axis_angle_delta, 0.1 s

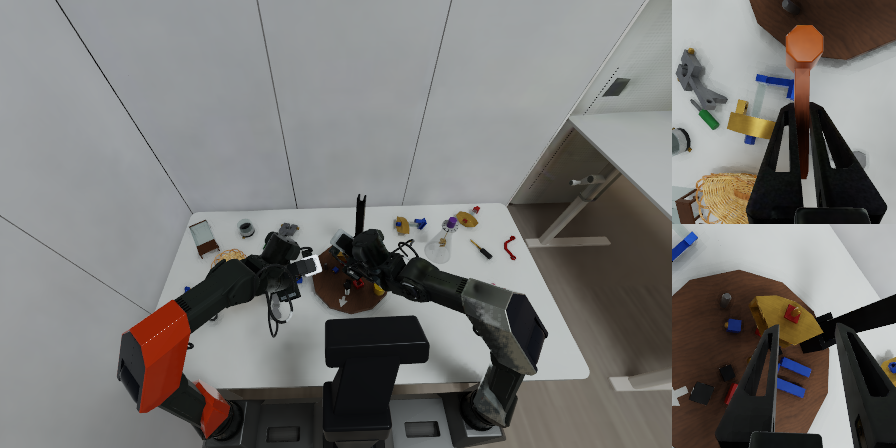R 346 -13 188, 75 38 -54, 64 -63 44, 33. L 285 125 165, 50 -27 -82, -85 -30 -43, 7. Camera -75 21 831, 62 0 -79, -3 -100 -2

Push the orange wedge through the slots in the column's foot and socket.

right position: 0.0 -0.1 0.1; rotation: 0.74 0.60 -0.30 3.3; gripper: 3.3
left position: -0.1 -1.3 0.0; rotation: 0.35 -0.18 -0.92 2.7; gripper: 0.0
